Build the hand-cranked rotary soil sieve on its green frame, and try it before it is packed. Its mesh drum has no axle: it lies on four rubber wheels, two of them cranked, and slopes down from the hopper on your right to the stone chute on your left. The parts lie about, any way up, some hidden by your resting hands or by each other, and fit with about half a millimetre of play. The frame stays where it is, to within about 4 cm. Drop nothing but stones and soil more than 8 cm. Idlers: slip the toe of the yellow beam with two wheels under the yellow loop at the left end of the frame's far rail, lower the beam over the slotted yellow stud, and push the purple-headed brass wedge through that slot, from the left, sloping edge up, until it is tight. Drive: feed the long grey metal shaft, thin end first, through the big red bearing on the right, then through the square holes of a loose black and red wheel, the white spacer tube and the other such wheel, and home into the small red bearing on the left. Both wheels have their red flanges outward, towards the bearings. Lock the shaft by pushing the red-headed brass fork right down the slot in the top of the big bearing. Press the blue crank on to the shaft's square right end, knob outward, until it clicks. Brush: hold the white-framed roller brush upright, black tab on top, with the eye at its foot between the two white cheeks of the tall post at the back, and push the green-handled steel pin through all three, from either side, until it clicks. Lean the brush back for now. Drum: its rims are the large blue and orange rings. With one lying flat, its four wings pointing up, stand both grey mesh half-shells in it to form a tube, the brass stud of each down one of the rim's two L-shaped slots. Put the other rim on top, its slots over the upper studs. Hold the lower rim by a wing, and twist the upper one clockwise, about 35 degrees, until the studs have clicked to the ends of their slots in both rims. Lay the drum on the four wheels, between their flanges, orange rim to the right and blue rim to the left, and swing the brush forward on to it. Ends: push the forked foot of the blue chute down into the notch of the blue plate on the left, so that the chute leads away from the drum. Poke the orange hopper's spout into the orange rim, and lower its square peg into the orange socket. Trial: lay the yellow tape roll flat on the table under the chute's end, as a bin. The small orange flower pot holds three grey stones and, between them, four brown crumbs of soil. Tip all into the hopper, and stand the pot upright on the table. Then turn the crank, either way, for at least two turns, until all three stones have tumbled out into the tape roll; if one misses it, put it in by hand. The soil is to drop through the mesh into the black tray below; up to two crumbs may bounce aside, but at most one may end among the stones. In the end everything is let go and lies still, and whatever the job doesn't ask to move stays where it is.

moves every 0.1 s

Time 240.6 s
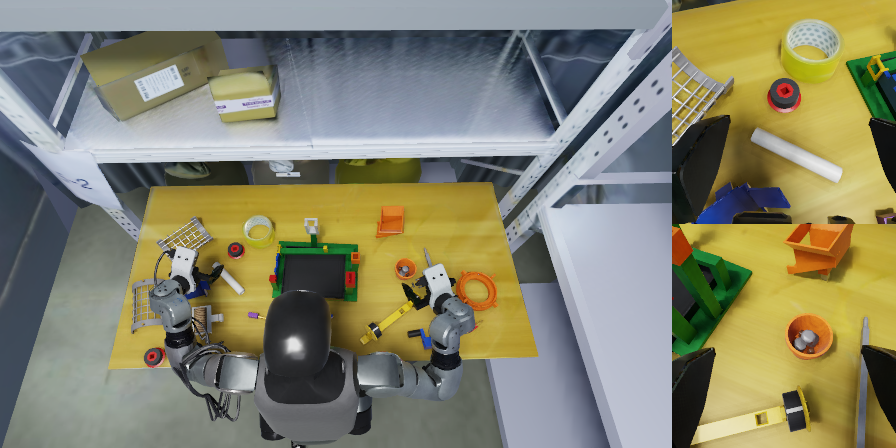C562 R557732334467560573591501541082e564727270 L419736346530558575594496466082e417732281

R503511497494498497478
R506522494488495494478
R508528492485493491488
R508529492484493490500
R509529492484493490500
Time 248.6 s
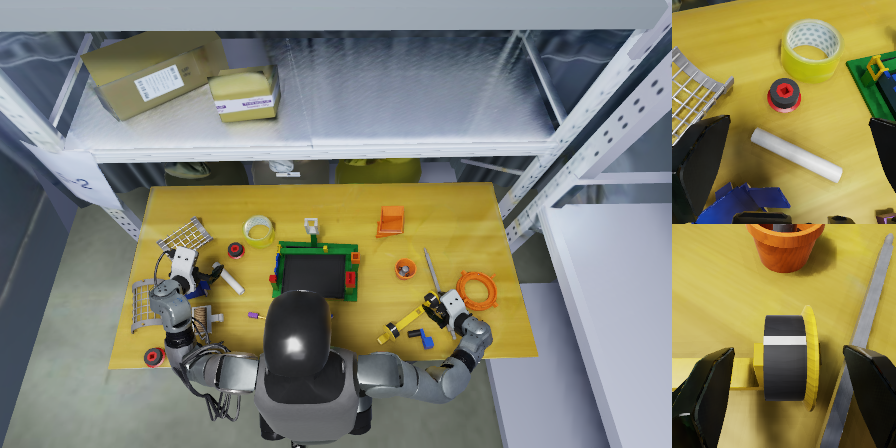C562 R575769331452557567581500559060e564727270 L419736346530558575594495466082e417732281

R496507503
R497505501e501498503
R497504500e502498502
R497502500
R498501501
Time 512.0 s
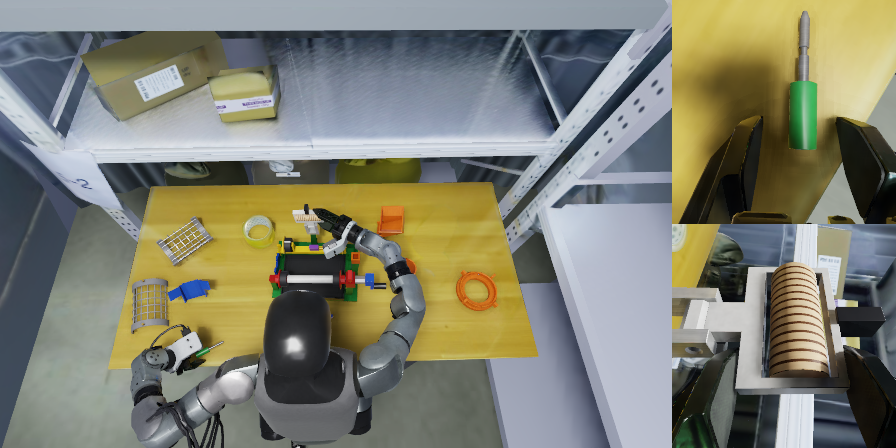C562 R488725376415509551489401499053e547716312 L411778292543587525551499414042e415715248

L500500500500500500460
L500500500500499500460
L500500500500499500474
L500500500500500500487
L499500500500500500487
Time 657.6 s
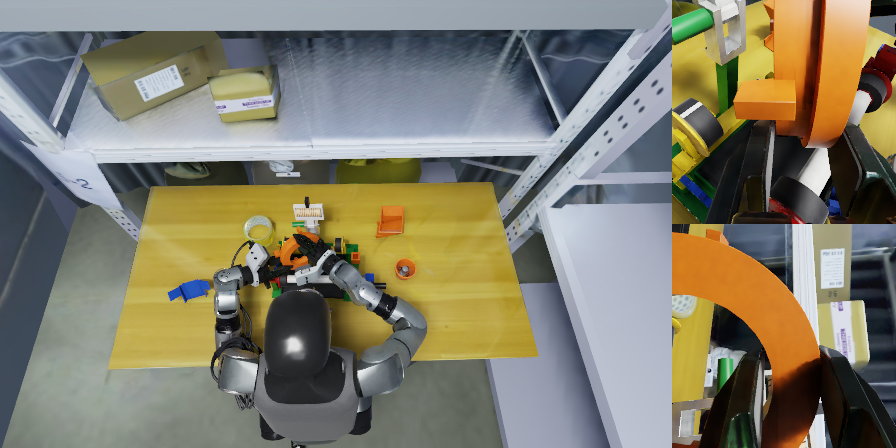C562 R476721357423511563499401516026e549728303 L474740347585531543550479416028e438745290

R500499500501500500474
R500499500501500500474
R500499500501500500474
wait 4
L500501500499500500514
L500501500499500500511
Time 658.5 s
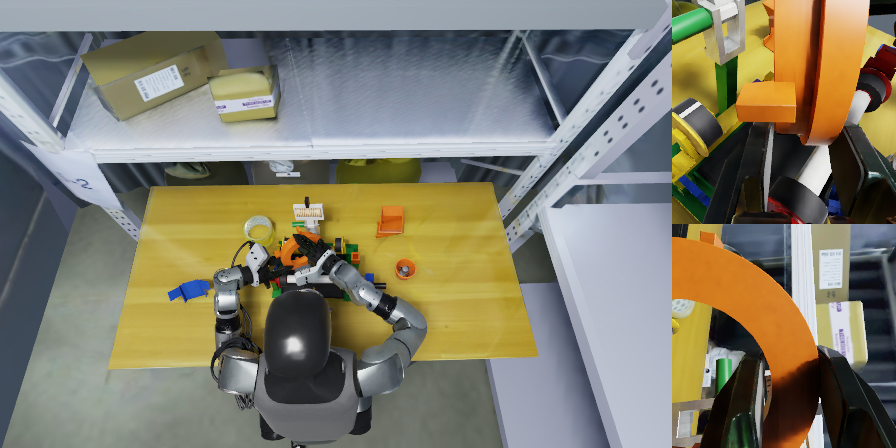C562 R476721357423511563498401515025e549728303 L474740347585531542550479416034e438745290

L500500500500499500509
hold
hold
L499501502
L499501502
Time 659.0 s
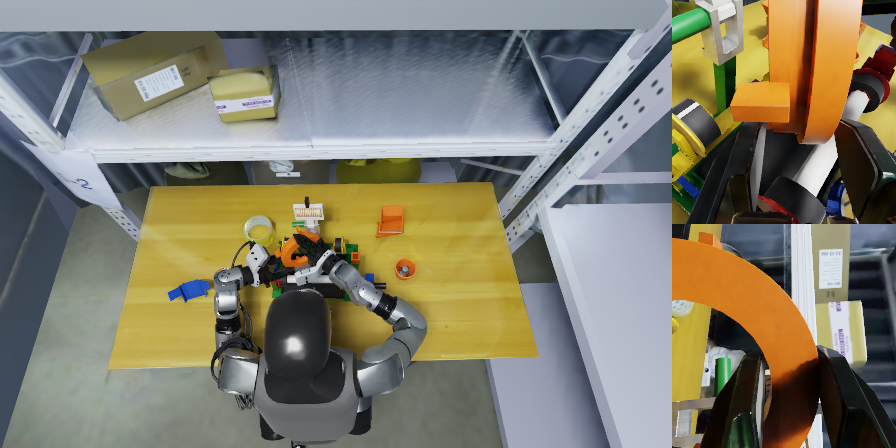C562 R476721357423510563498401514025e549728303 L474740346585531542550479416038e438745290

hold
hold
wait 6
R500486495495499498490 L490497496
R499472490490497497490 L481494491
R499470488490497497490 L481492490
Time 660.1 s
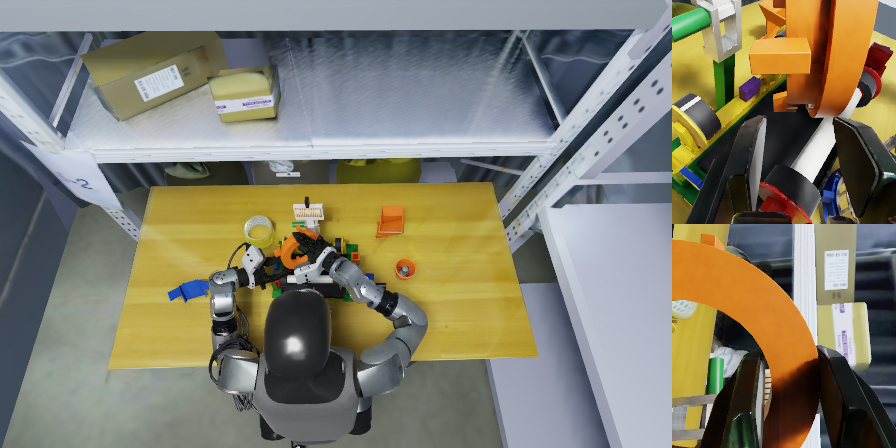C562 R475715355422517561495402520025e549725305 L470739345585531542550479416038e436745288

R499478485487496496490 L482499483500500503500
R500487483483495493490 L487503470502504505500e480498473
R500492488487496495490 L492503475502504504500e482497477
R500497489488497494490 L497504475504505504492
R501500490488497493490 L499509472504505504492
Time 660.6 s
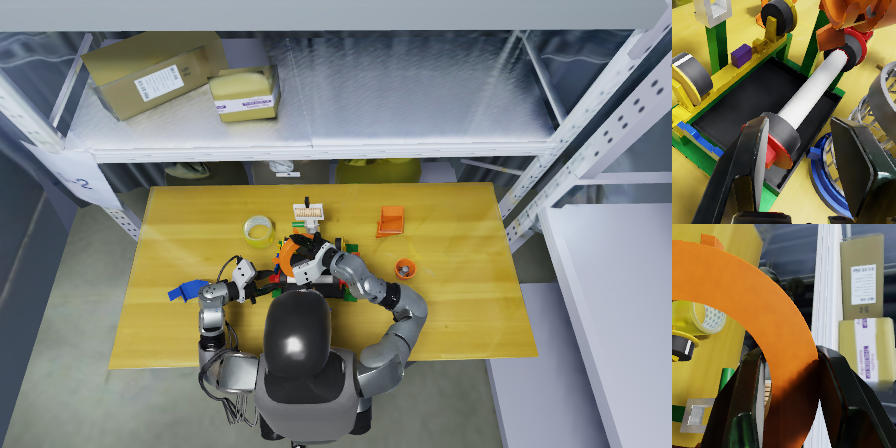C562 R475710349421534551485409538025e548718310 L465743334584537540549482415033e430744278

R500497489488497493490 L497513468504505506495
R501500489487497492490 L499515469505505506500
R501502488486497492490 L498519470505505507500e495493458
R501503489487497492490 L498520472505504507500e494490459
R502504490487498491490 L500520473505505505500
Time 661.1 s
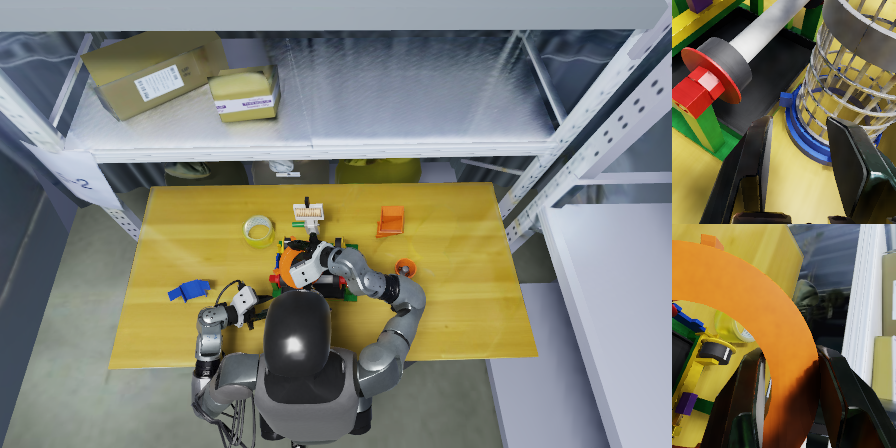C562 R475709343423551538471419551025e546711314 L464752320582544537545489411031e429742260

R501505490487497490490 L501522473505505504500
R501506491487498491490 L499524475505505505500
R501509491486498490490 L498527475504505506500
R501511489486498489490 L498529474503505506500e503487475
R501510490487498490490 L499528475502504505500e502487478
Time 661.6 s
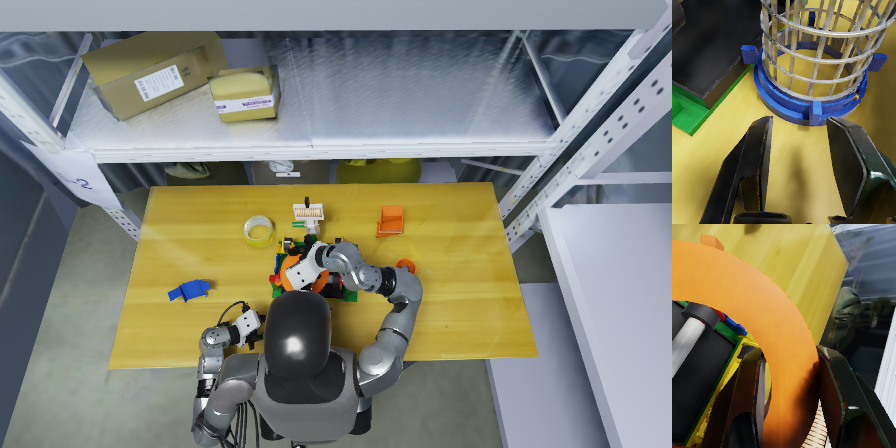C562 R475710337430567525457433560025e543704317 L464764309580549534541497409031e433739247

R501513488485498488490 L500517484502503503500
R500515486484498486490e493476504 L501506493
R500518484482498484490e492474503 L501501497
R501522483481498483490 L500501497
R501525484481499483490 L500501497
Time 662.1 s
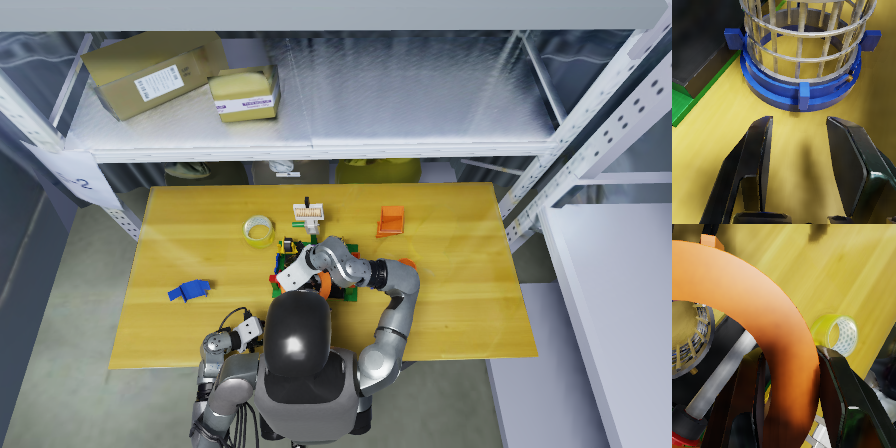C562 R475715330447584506441458569025e539696319 L464766307580549534539500408031e433737245

R502526484482500483490 L500501497
R503530485483501483490e486490503 L500501497
R503531487485501485490e488491502 L500501497
R502527490488501488490 L500501497
R501523494491502492490 L500501497
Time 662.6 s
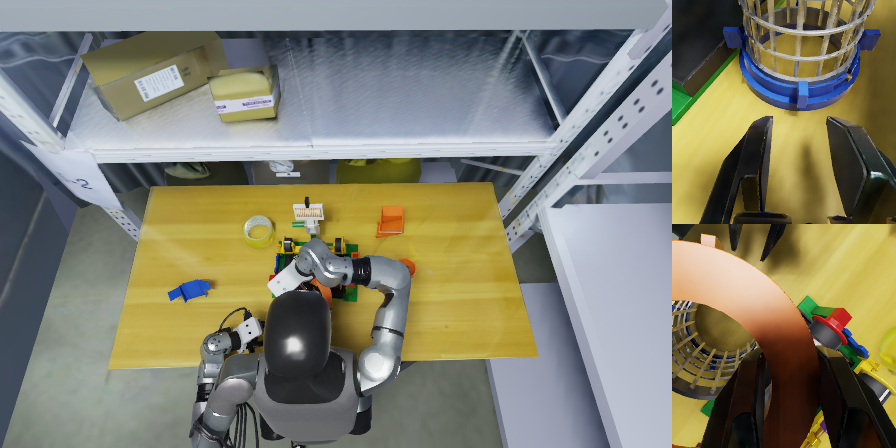C562 R475727324466593488434486574025e533693320 L464766306580550534539500408031e433737244

R501519498495502495490 L500501498
R501516500497502497490
R501514500497501497490e500494499 Le496497500
R501511500498501497490e500491499 Le495496500
R502509498497500498490
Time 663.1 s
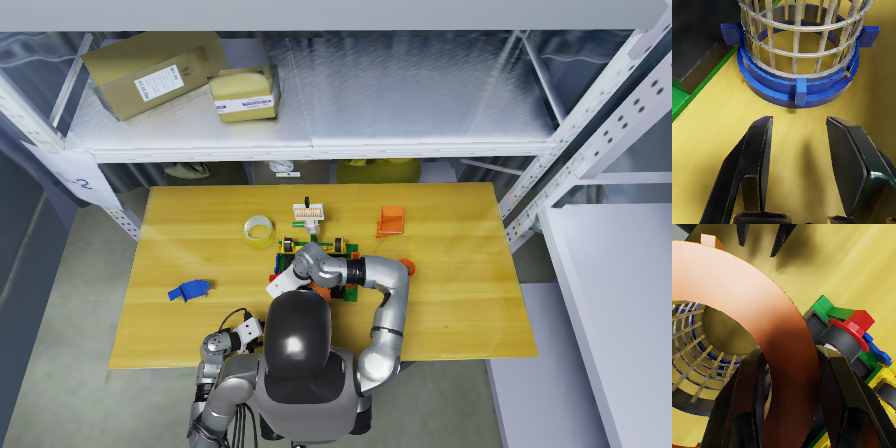C562 R475733323470594485434491574025e532692320 L464767306580550533539500408031e432736244

R501508500
R501507501
R501507502
R501508502
R501505501e500496500
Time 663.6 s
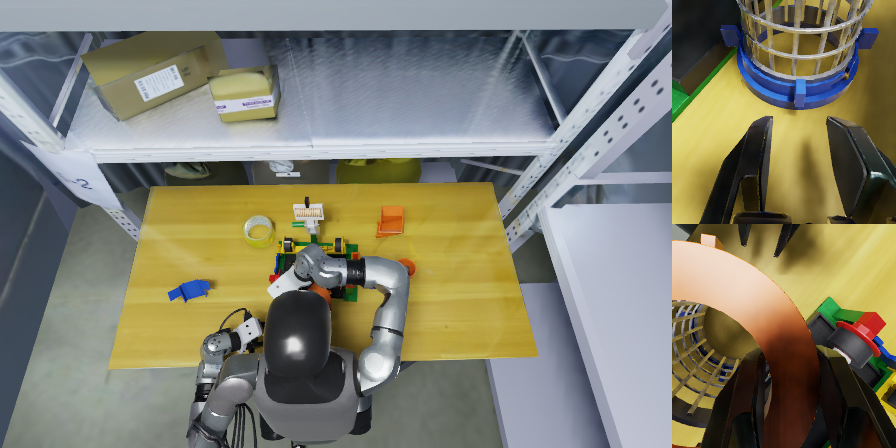C562 R475736323470594484434492575025e532693320 L464767306580550533539499408031e432736244

R500503501e499495499
hold
hold
hold
R501500502
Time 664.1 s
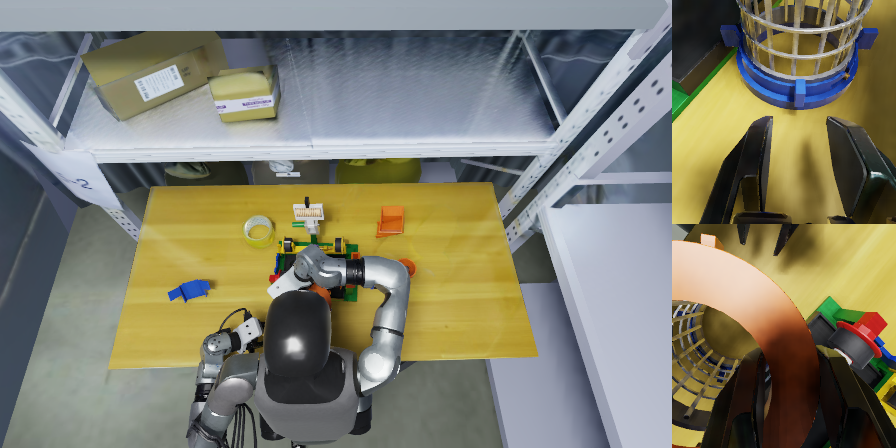C562 R475736323470594484434492575025e532692320 L464767306580550533539499408031e432736244

hold
hold
hold
L507504502
L512507504
L514509505
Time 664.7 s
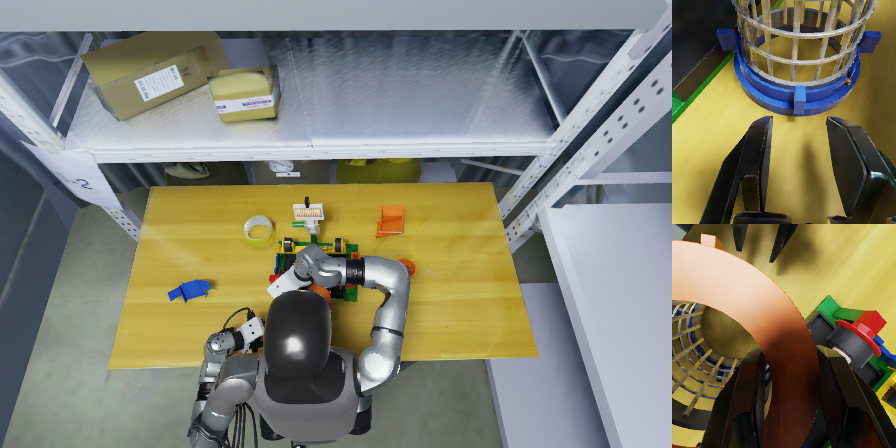C562 R475736323470594484434492575025e532692320 L467768307580549533539500408031e432737245

L509507503
L508506503
L507505503
L508505503
L507505503500500501500
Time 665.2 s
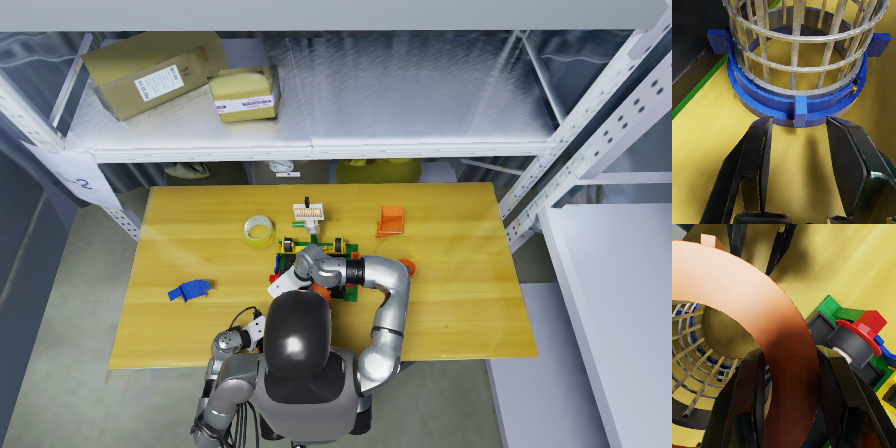C562 R475736323470594484434492575025e532692320 L470770308580549533539499408031e434739246

L507505503
L508504503
L506503503
L504502502
L502501501
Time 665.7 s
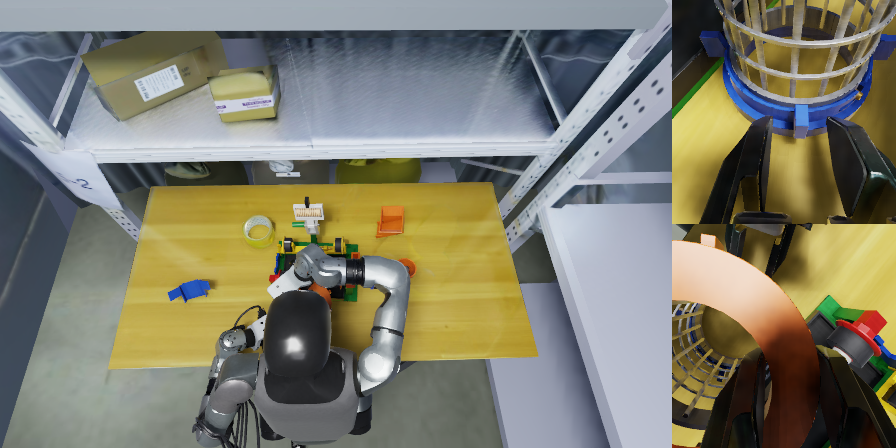C562 R475736323470594484434492575025e532692320 L472771309580550533539499408031e434740247

hold
hold
hold
hold
L500500501501500501470
L500500501500500501470
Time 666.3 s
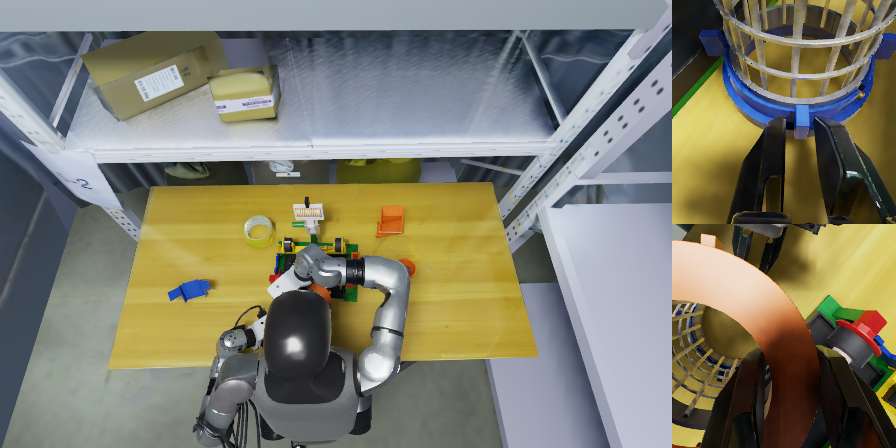C562 R475736323470594484434492575025e532692320 L472772309580550533539500408016e435740247

L500499501500500500485
L500499500500500500494
L500499500500500500494
L500499500501500500494
hold
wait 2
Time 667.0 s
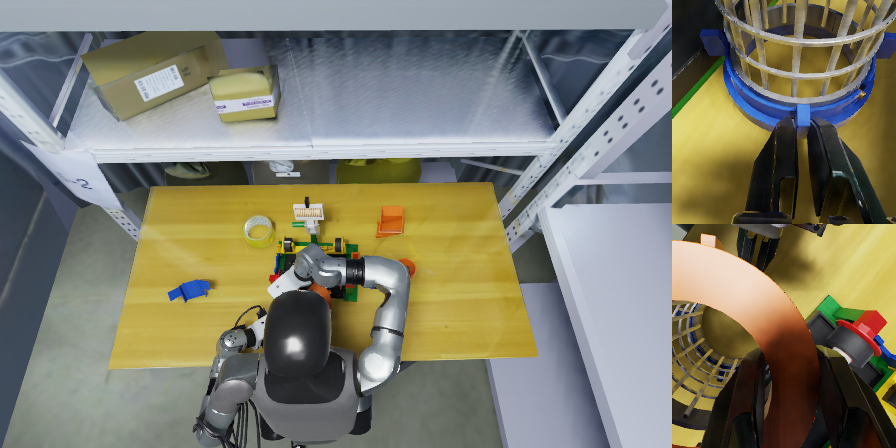C562 R475736323470594484434492575025e532693320 L472772309579551533539500408007e435740247

hold
R499502499
R499505499499500501490
R499507498498500501490
R499506498
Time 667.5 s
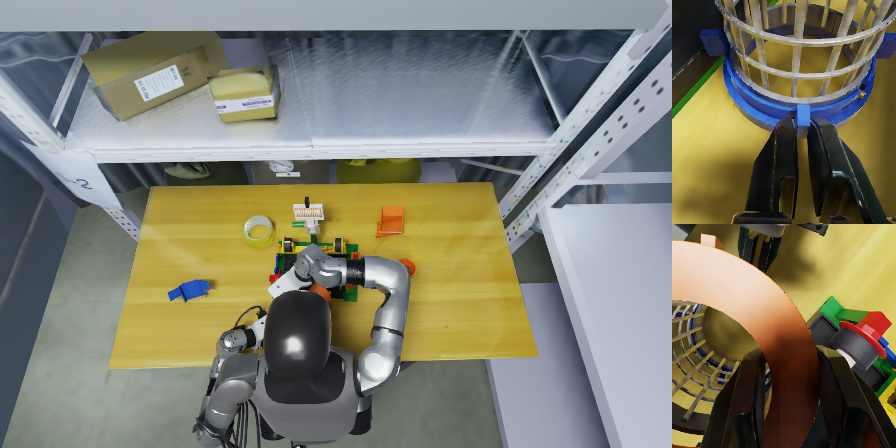C562 R475738323470594483435493575025e533693320 L472772309579551534539500408007e435740247

R498504499
R498502499
R499502498
R499502498
R499502498
R499502498
R499502498
R499502498
R499502498
R499502498
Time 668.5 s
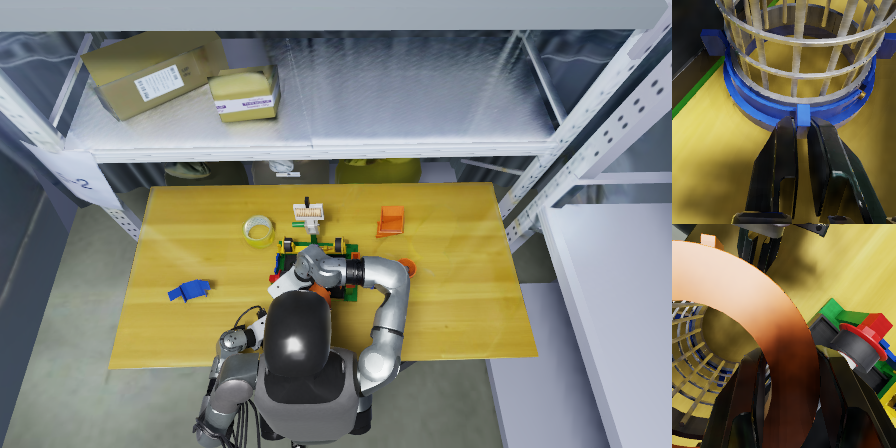C562 R475738323470594482435493575025e533694320 L472772309579551534539500408007e435740247

R500501499
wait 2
R500502499
R499504499
R499507500
R499508500
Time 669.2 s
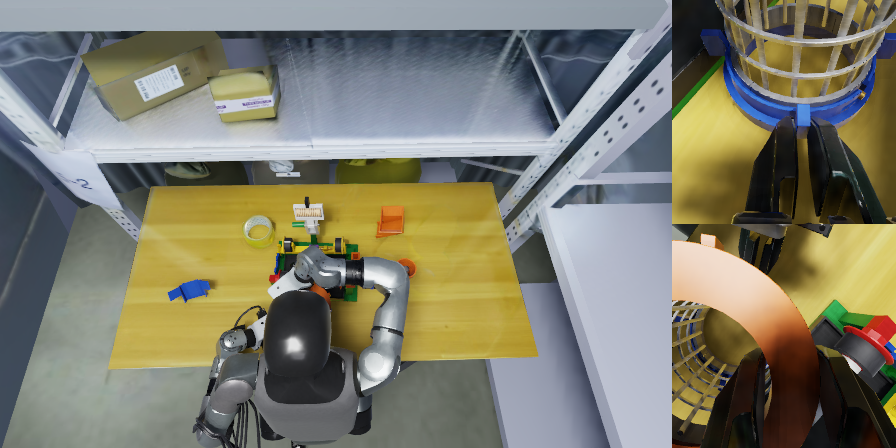C562 R475739322470594482435494576025e532695320 L472772309579551534539500408007e435740247

R500508501
R500507501
R499507501
R499508500
R499506500
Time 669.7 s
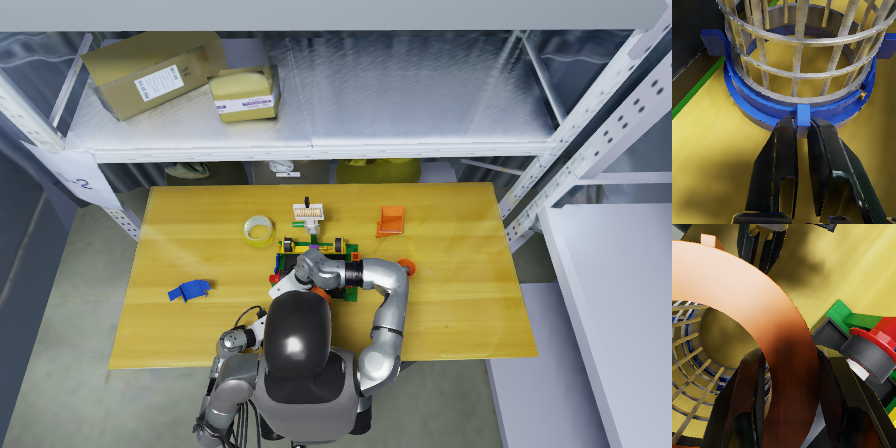C562 R475743322470594481435494575025e533697320 L472772309579551534539500408007e435740247

R500503501
R500503501
R499503501
R500503501
R500503501
R499503500
R500503501
R500503501
R500503501
R500503501
R500503501
R500503501
R500503501
R502502502500506500490
R504501503500512500490
R505501505500517500490
R505500505499518500490
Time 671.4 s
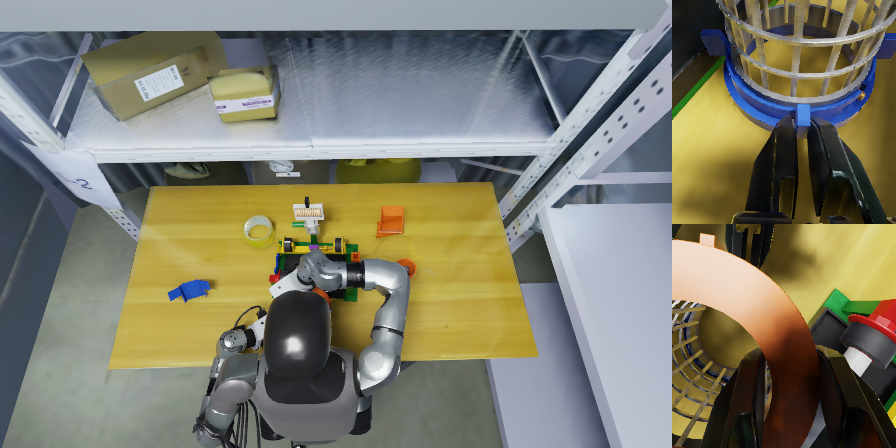C562 R476743324468594486445494583025e533697320 L472772309579551534539500408007e435740247

R506500505499518500490
R507500505500518501490
R507500505500518501490
R507500504500517500490
R507500504500517500490
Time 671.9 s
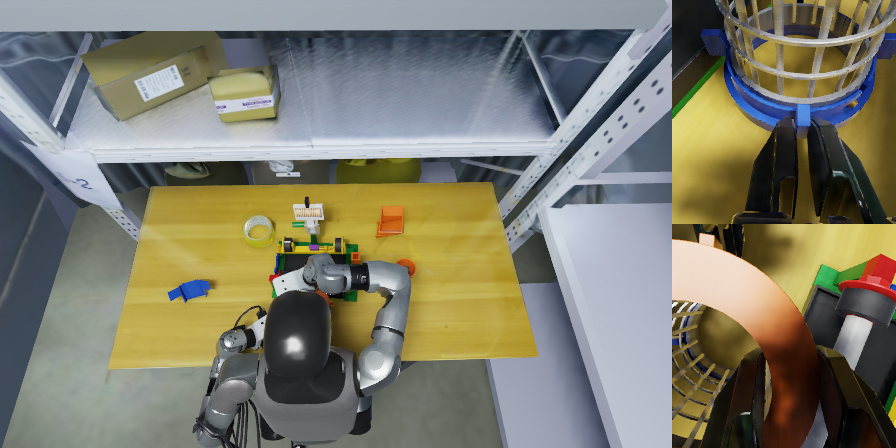C562 R478743326465593494468494594025e534699320 L472772309579551534539500408007e435740247

R507500503500517500490
R508500503500518500490
R507500502500517500490
R507500502500517500490
R508500501500517500490
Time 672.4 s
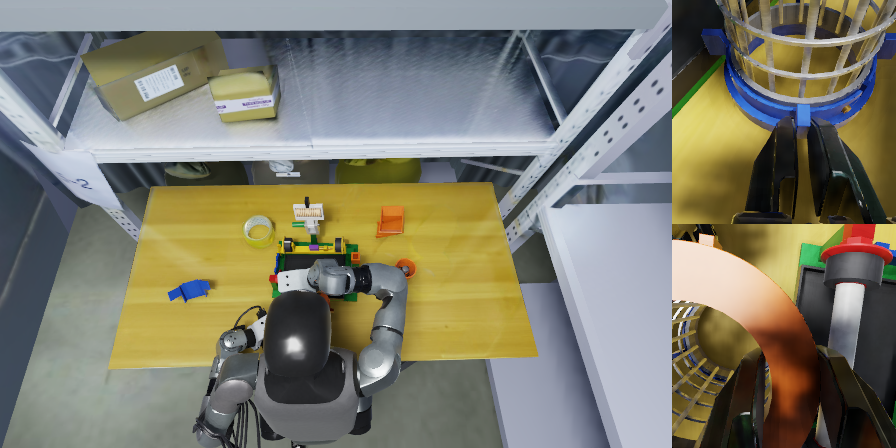C562 R481743327465593504492493599025e534703320 L472772309579551534539500408007e435740247

R505500499499511500490
R504500501499506500490
R502500502
R501500502
R501500502
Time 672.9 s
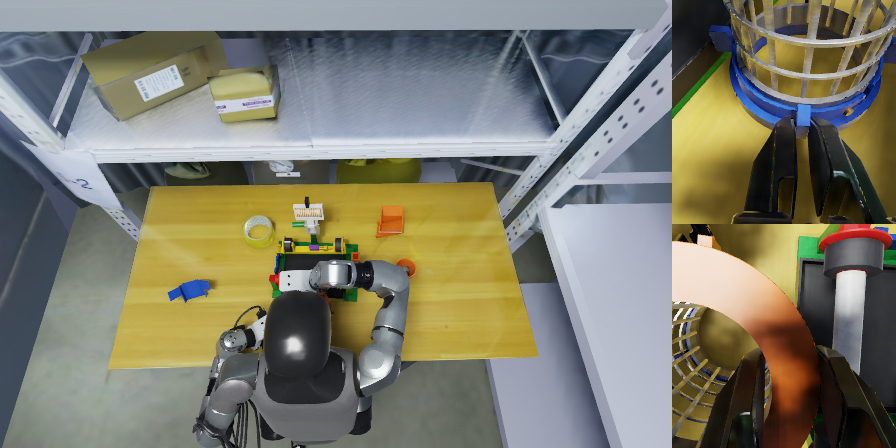C562 R482743326465594505499494600025e534701320 L472772309579551534539500408007e435740247

R501500502
R501500502
R501500502
R501500502
R501500502
R501500502
R501500502
R501500502
R500500501
R500500500
L500500500499500500514
Re502495500 L500500500500500500513
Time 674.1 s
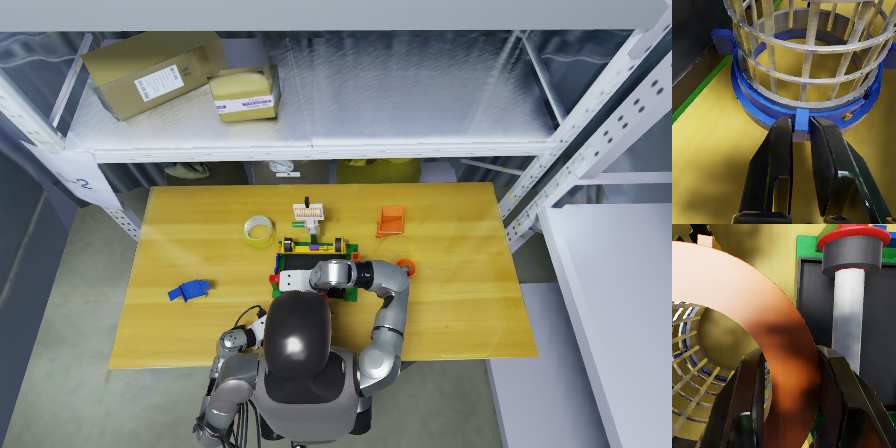C562 R482743327465593506500494600025e534701320 L473771310580549534539501408014e435740247

Re502495500 L499502499499500500509
L497505498
L496506498497499502500
L496507498497499502500
L496507498497499502500
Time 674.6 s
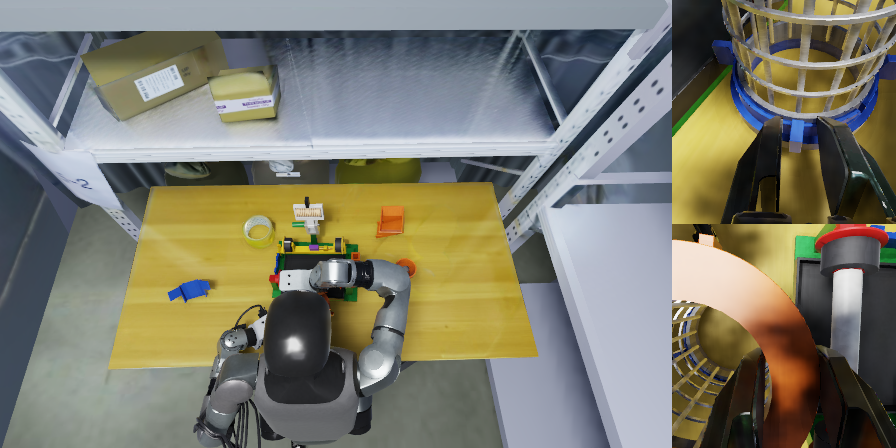C562 R482743327465593506500494600025e535700320 L473770310581548535539501408019e435740247

L496506498497500502500
L496506498497500502500
L495507498497500503500
L495507497497499503500
L495507497497499503500
L495507497498500503500
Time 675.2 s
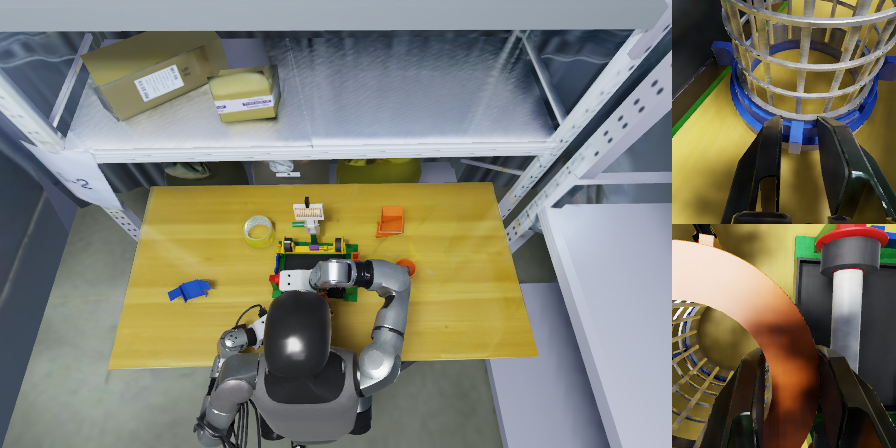C562 R482743327465593506500494600025e535699320 L473770310581548535539501408019e435740247

L495507498498500503500
L495507498498500503500
L495508497497499503500
L495507498497499503500
L495507498497499503500
L495507498497499503500
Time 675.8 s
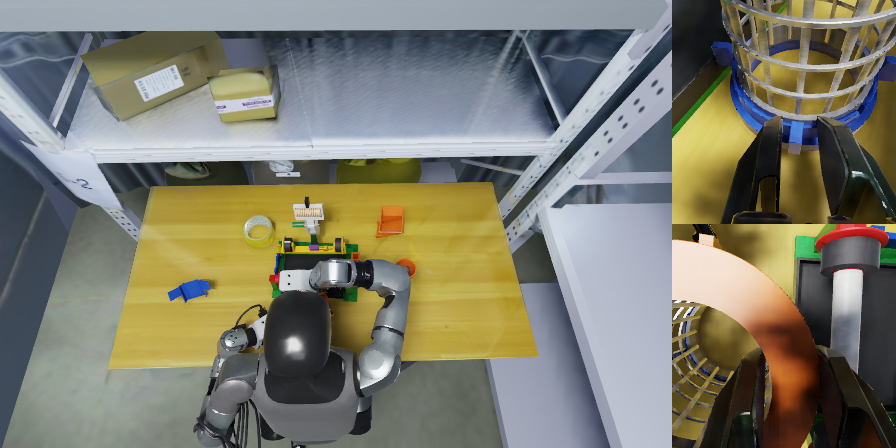C562 R482743327465593506500494600025e535699320 L473770310581548535539501408019e435740247

L484500493497500502500
L472493489497500502500
L464485498498495502500
Re504488499 L463482509499490502500
Re504485498 L467485513498489502500
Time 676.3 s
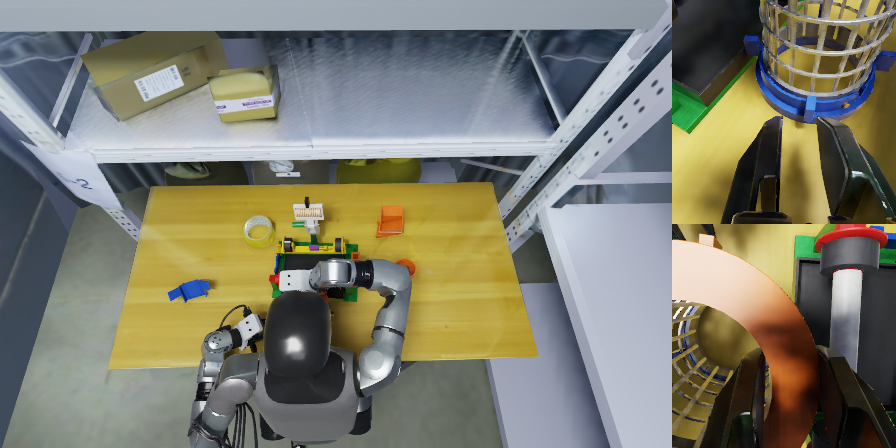C562 R482743327465594506499493600025e535698320 L465764309579548538543501410019e432737245

R499495499499497500490 L466487515497488502500
R496490498499495501490 L465486518496486502500
R495485499499493501490 L463484520497484502500
R495488501501495502490e501482497 L473491513497488502500
R494493501501492502490e501484497 L472491513497488502500
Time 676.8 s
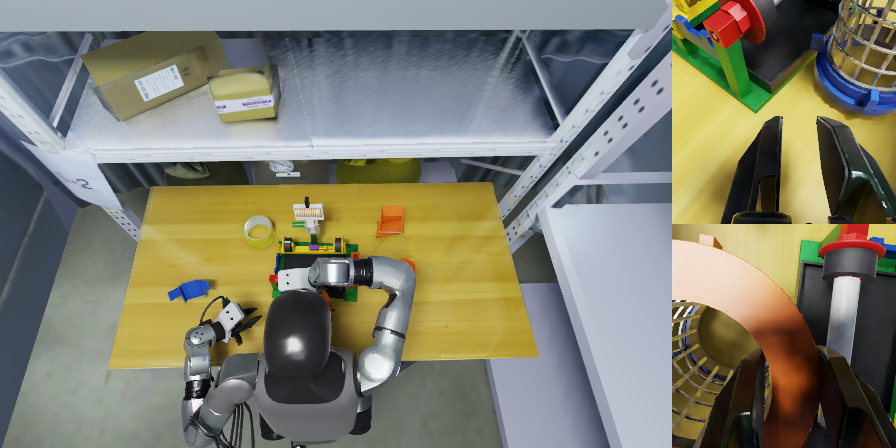C562 R482739327466594504492493599025e535691319 L452756316571548551558500419019e429736247

R493497499500489501490 L469488517497487502500
R491497496499485501490 L463484521497484502500
R494496502502490501490 L472491514497488501500
R493496500501489502490 L471491513497488501500
R493496499501488501490 L467488516497486501500
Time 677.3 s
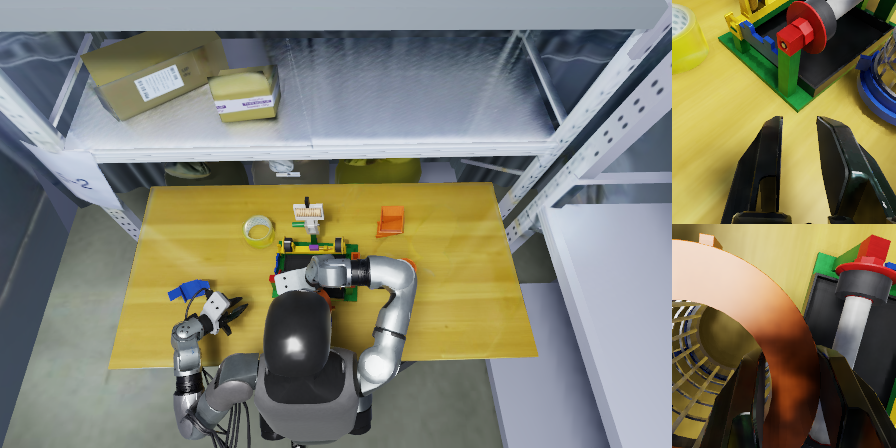C562 R480739325466594496475496597025e535687318 L442750323563548561570499429019e425736252

R492495500501485502490 L461484521497483501500
R494495501501490501490 L470491514496487501500
R492494500501490503490 L470491513496486501500
R489492499501490505490 L466487516497485501500
R486491497500487506490 L460482521498482501500
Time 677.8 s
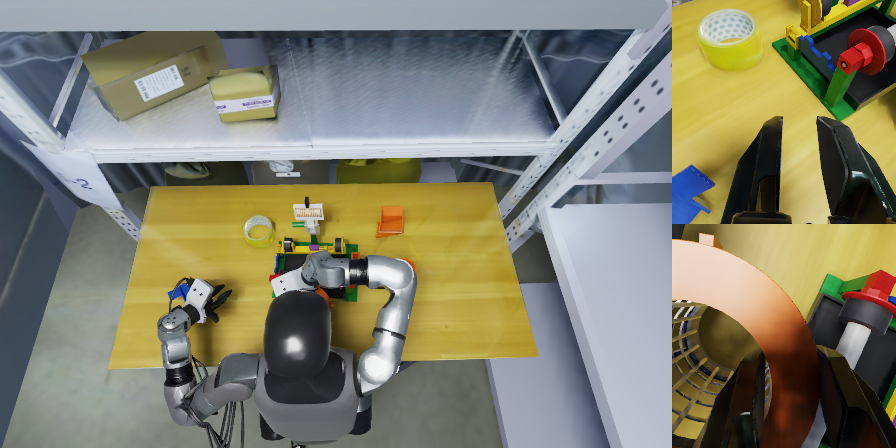C562 R478738323465593490461495592025e535686318 L433744329553549569580498440019e421734257

R490493499501492504490 L469489514497486500500
R488491498500492507490 L469489513497486500500
R484487496499492510490 L466486516497485500500
R480483494498490513490 L460481520498483501500
R485486498500494510490 L470489512498486500500
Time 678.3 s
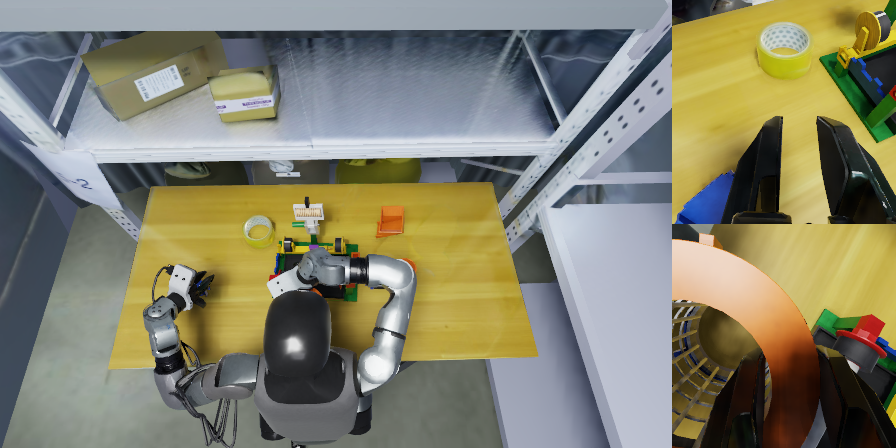C562 R473735321458589483450494586025e535687319 L421737337540550577589497455019e416731265

R484483496500491512490 L480496504498491500500
R480478494499489516490 L488499500498495500500
R478471493499486520490 L489498501499496500500
R479468494501486521490 L490498501499496501500
R482467495503485521490 L491498501499497501500
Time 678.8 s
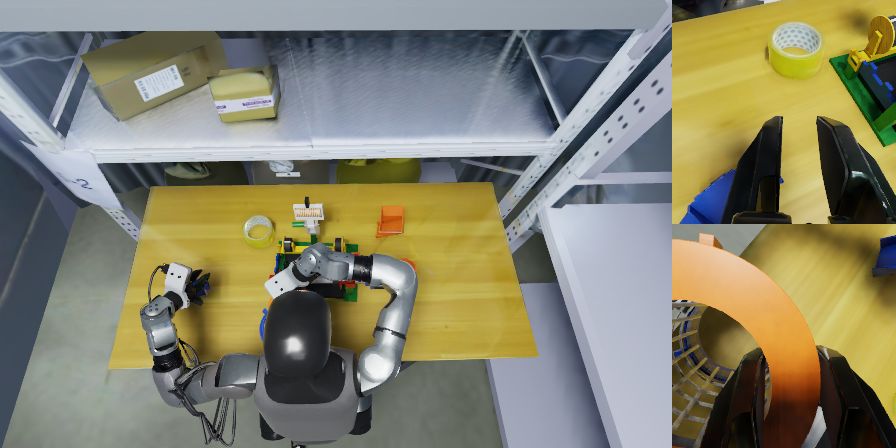C562 R466728318445579472439486578025e536690319 L419736338537551578591496460019e415730267

R485467496504485521490e504513501 L491498500499497501500
R488466497505486521490e505514500 L491498500500497501500
R490466498507487521490 L491498500500497501500
R493466499509487522490 L491498500500497501500
R496467501510487522490 L491498500499496501500
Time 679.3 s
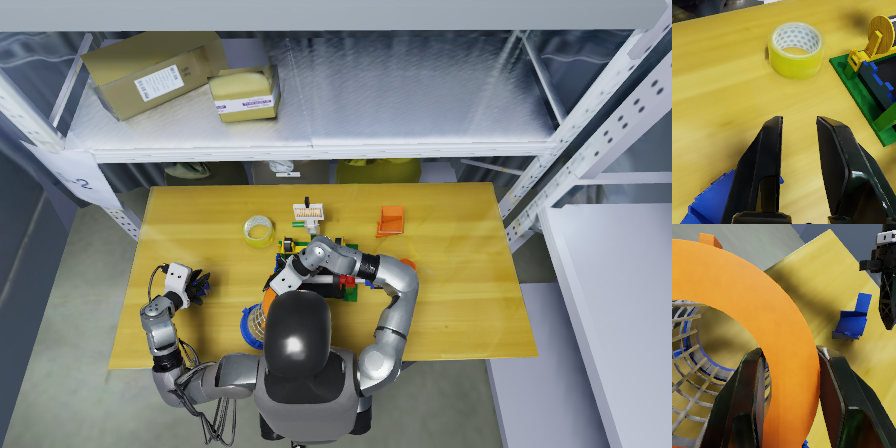C562 R462717316431561462432462562025e539696319 L419736338537551578591496459019e415730267

R500468504512489521490 L491499500499496501500
R502469506514490521490 L491499500499496501500
R505472508516492520490 L491498501500497501500
R506475510517494520490 L491498501500497501500
R508477512519496518490 L491498501500497501500
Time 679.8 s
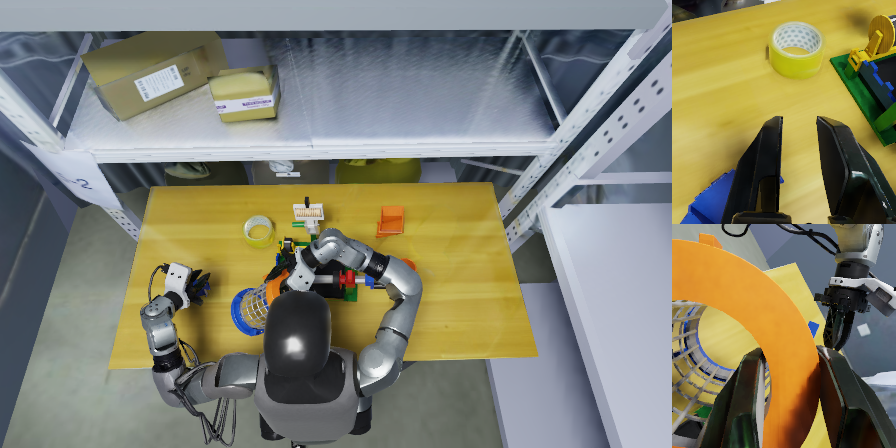C562 R465709320421549463438435544025e542700318 L419736338537551578591496460019e415730267

R509479512519497518490 L491499500499497500500
R510481514520499517490 L491499500499497500500
R511483515521500517490 L491499500499497501500
R511485516522501515490 L491498500500497501500
R511487516522502515490e507513495 L491498500500497501500
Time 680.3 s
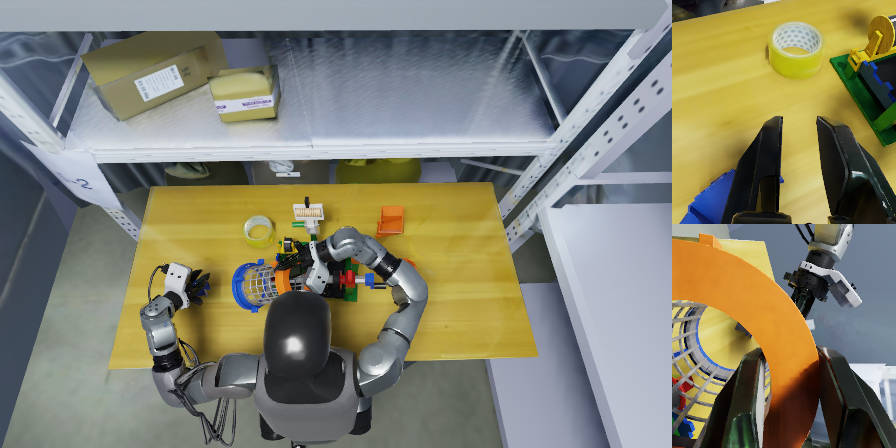C562 R469706327413542475453415522025e546704316 L418736338537551578591496459019e415730267

R512489514523502514490e507514494 L491498500499497501500
R511489513523502514490 L491499500499496501500
R510489511523501514490 L491499500499496501500
R509490509522501515490 L491498500499496501500
R505490503521496515490 L491498500500497501500
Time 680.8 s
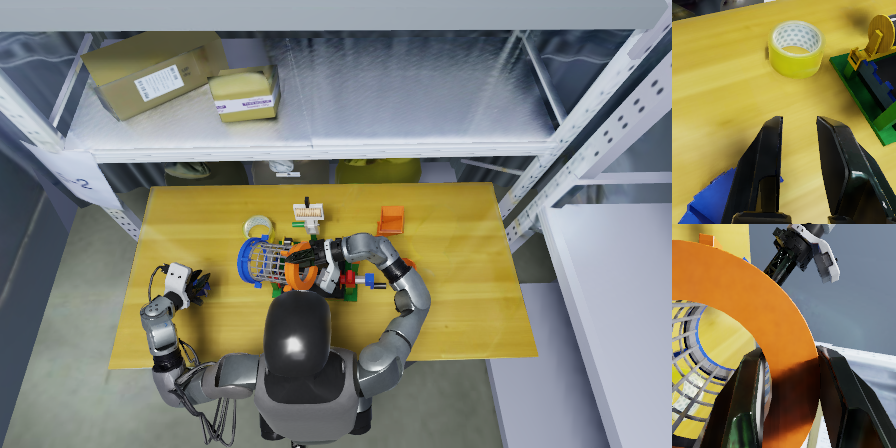C562 R474707333406532490468405496025e548711313 L419736338537551578591495460019e415730267

R500489496521491515490 L491498501500497501500
R498489493520488514490 L491497501500497501500
R499493495519488513490 L490498500499496501500
R500495499519488512490 L490498500499496501500
R502496501519488512490 L491498501499497501500
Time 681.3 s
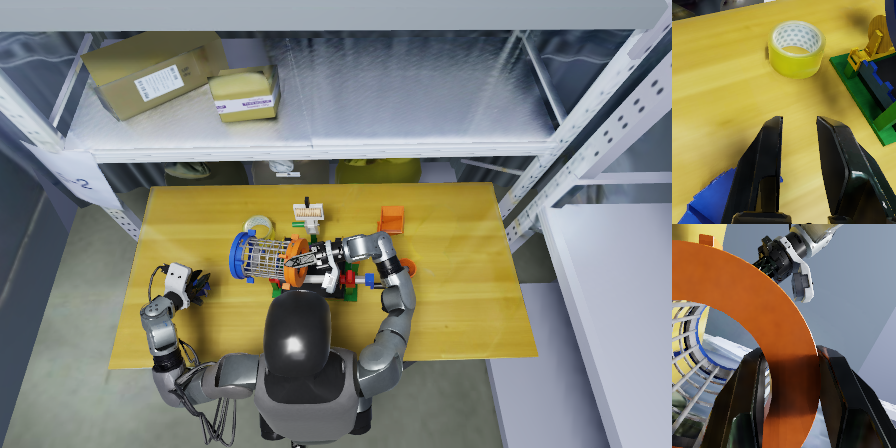C562 R473708332404520481487407465025e542715315 L419736338537551578591495460019e415730267

R513499511520492511490 L491498501500497501500
R524502518521495510490 L491498501500497501500
R534509522521499505490 L491498500500497501500
R537507517520497504490 L491499500499497501500
R535506513519497504490 L491499500499497501500
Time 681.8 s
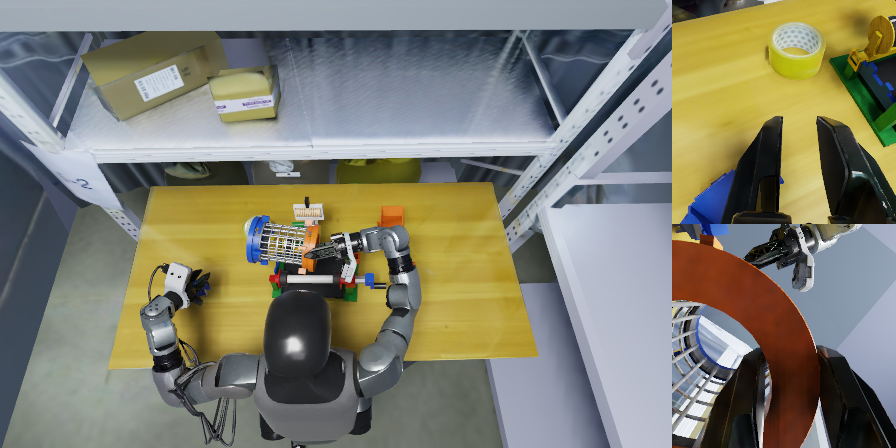C562 R485712341403516481498418442025e545711314 L419736338537551578591496459019e415730267

R518504503512495503490 L491499500499496501500
R513501497509494503490 L491499500499496501500
R514499495507494502490 L491499500499497501500
R517499496507495501490 L491498500500497501500
R513498496506494501490 L491498501500497501500
